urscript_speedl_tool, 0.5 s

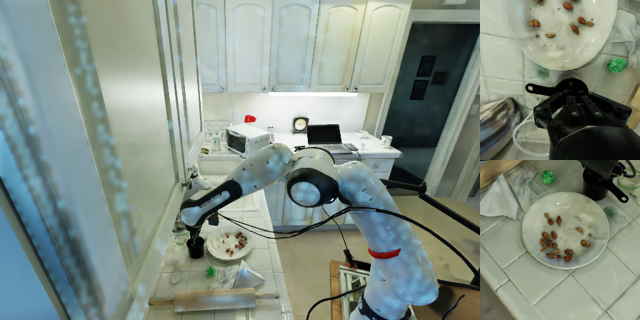R -190 748 749, 0 100 -1, 17 -1 -99, 7. Camera 792, 0 41 91, 100 0 0

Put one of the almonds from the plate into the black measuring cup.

speedl(in_tool([-0.003, 0.001, 0.002, 0.00, -0.01, 0.01]), a=5)
rq_move(191)
